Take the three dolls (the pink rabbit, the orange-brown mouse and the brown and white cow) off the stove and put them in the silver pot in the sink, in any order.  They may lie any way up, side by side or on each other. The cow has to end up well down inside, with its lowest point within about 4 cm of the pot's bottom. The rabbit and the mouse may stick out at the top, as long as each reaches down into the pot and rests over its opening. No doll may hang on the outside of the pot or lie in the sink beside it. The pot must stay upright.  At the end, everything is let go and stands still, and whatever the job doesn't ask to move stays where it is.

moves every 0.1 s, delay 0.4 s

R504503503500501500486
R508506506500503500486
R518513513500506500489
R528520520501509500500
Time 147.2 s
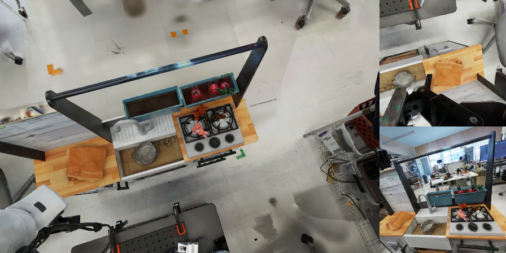C576 R412653227477597492403476490091e482563127

R527519518501509500500
R530521519501509500500
R531522520501510500500
R535523523501511500500
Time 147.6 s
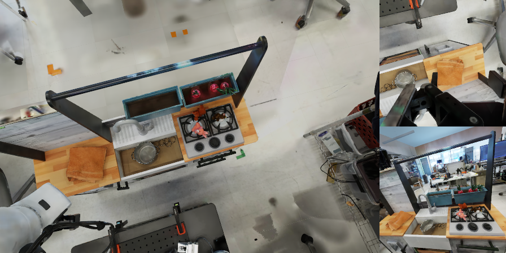C576 R414654229477597493403476493077e482563128

R528518517501508500500
R528519517501509500500
R529520519501509500500
R533523522501511500500
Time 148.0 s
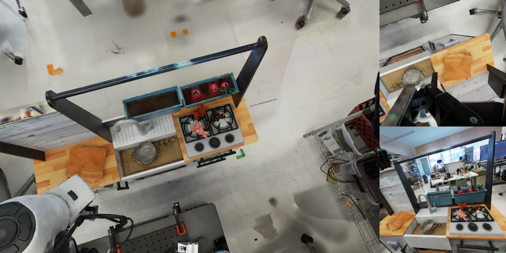C576 R422660236475597496403475502077e481563130

R527519517501508500500
R528520517501509500500
R529521519501509501500
R533523522501511501500
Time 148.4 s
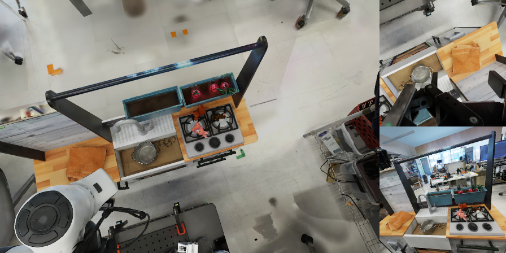C576 R431666242475597499404475510077e481563133

R526518516500509501500
R526519517500509501500
R526520519501510502500
R530522523501511502500
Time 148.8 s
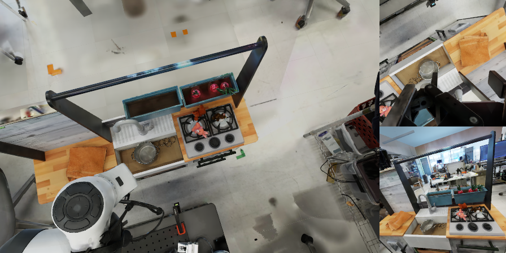C576 R439672248475597502405475519077e481563137

R524518517500509502500
R525519518500509501500
R526519522501509501500
R530521526501510502500
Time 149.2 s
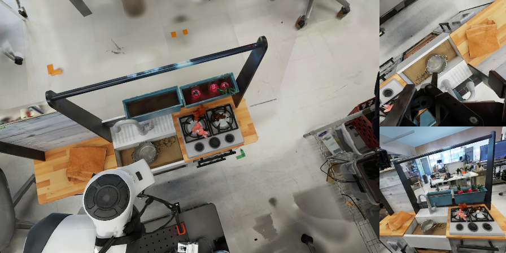C576 R448677253475597505407475527077e481564142

R524516521501508502500
R525517523501508502500
R527518526501509502500
R531520529501510502500
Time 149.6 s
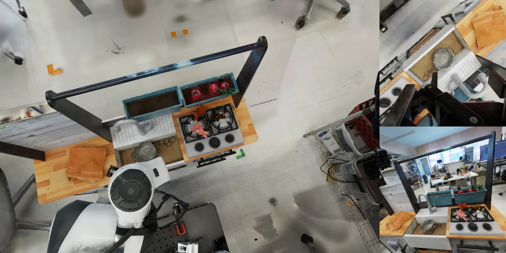C576 R456684258476597508410475536077e481565148

R525516523501507501500
R526518524501507501500
R527519526501508501500
R531522529501509502500
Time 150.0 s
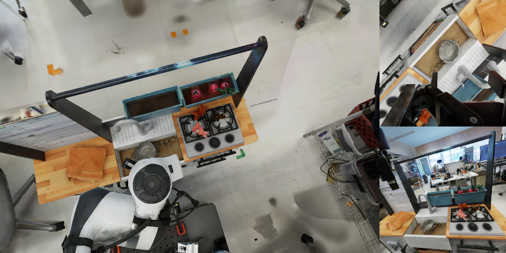C576 R462688263476596510414474543077e481566153

R525517524501507501500
R527519525501507501500
R528520526502508501500
R532522529502509502500
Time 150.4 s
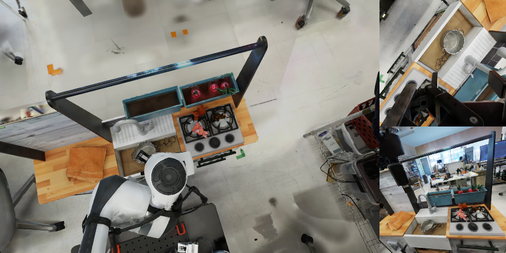C576 R471695269477596513419473552077e481569161

R526517523501507501500
R528519524501507501500
R529520527501508501500
R532522530502509501500
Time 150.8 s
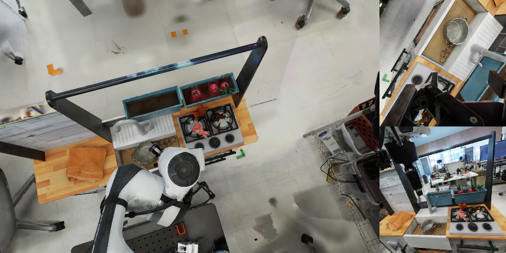C576 R479700275478596516424472559077e482572168

R526518524502507501500
R528519525501507501500
R529520526501508501500
R533522530502510501500
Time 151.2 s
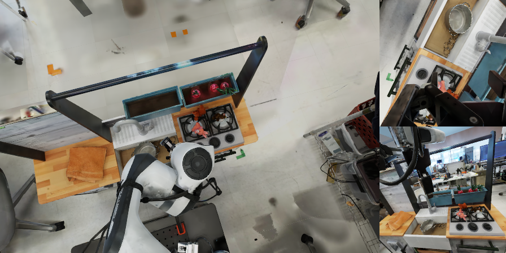C576 R487706281479596519430472566077e483575175

R526518525502508501500
R527520525501508501500
R529521527501509501500
R533523530502511501500
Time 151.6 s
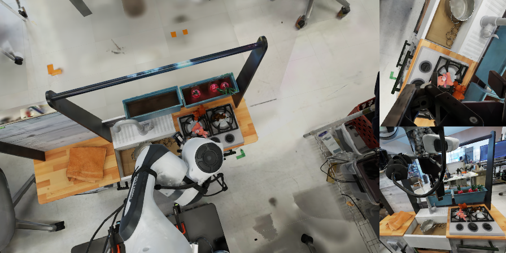C576 R496712287480596521436471571077e485580182

R527518525501509501500
R528520526501510502500
R529521528501511502500
R533523530502512502500
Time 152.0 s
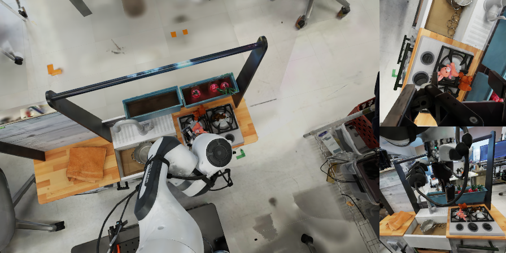C576 R502717292481596523441471575077e486585187

R526518525501510501500
R528520525501510501500
R529521528501511501500
R533523531502513502500
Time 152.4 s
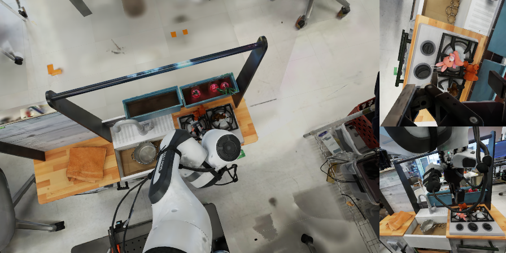C576 R512723299483595526449469580077e489592194

R527519525502510501500
R529521526501510501500
R530522527501511501500
R531522529501512502500
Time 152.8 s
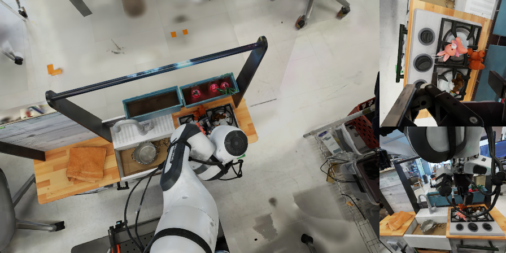C576 R520729304485595528456469584077e492599199

R526519525501510502500
R523518522501508502500
R519515520501507502500
R517512518501507503500
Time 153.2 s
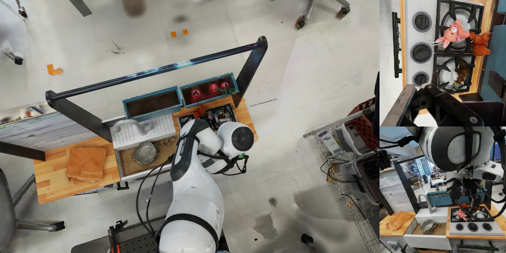C576 R528734310488595530465468588077e494607203

R514510516500506503500
R512509514500505503500
R510507511500504503500
R507505508500503502500
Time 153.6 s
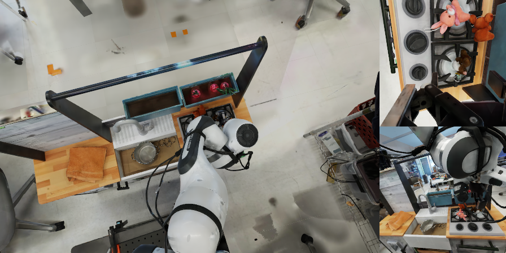C576 R535739315491594532471467590077e497616207

R507505507500503502500
R506505507499503503500
R507505507499504503500
R507505507499503503500
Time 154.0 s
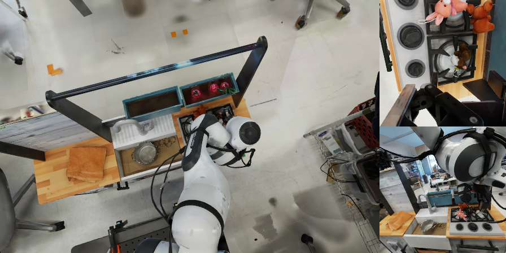C576 R538742318492594533475466591077e498620208

R506504505499503502500
R504503504
R502502502
R501501501
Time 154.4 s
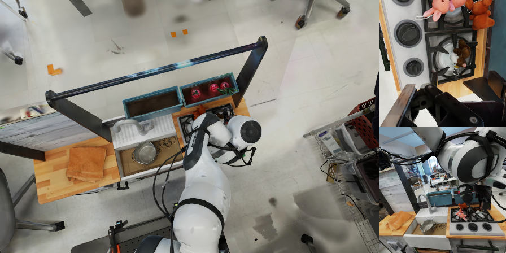C576 R540743320492594533477466591077e499623209

hold
hold
hold
hold
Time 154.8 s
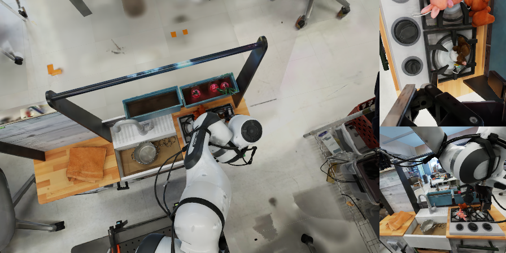C576 R541744321493594533478466591077e499625209

hold
hold
hold
hold
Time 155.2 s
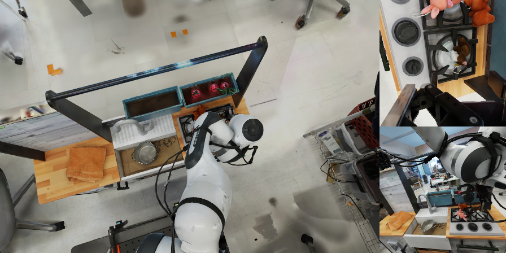C576 R541744321492594533479466592077e499625209

hold
hold
R499503502501500499500
R499506504501500497500
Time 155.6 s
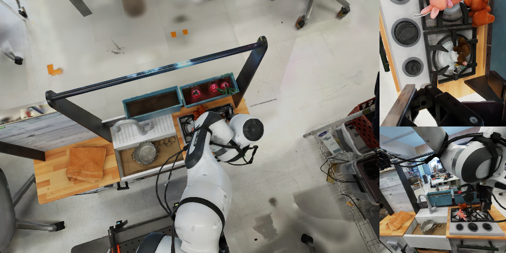C576 R541744321492594532480466592077e499626209

R497515510502501493500
R496523516504502488500
R495532521504503485500
R495538524504503484500
R498539524503502486500
R503536523503501488500
R507524518503500492500
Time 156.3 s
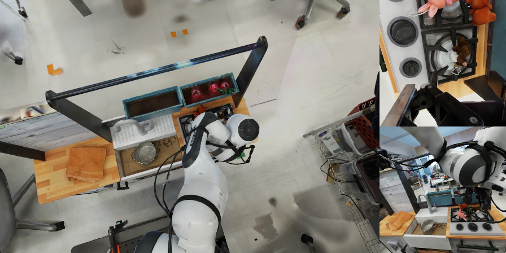C576 R540747323496594534479466592077e497629210

R510520517503500494500
R511516515502500496500
R510515515502499496500
R508515513501499497500
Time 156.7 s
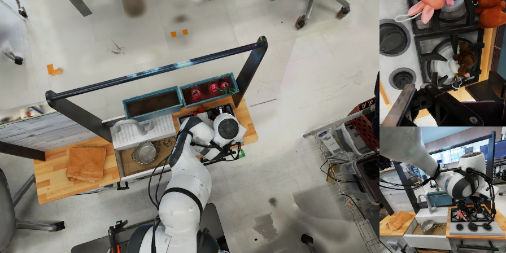C576 R537759328506593535478467592077e492641213

R506514510
R505513509
R505510508
R505509507
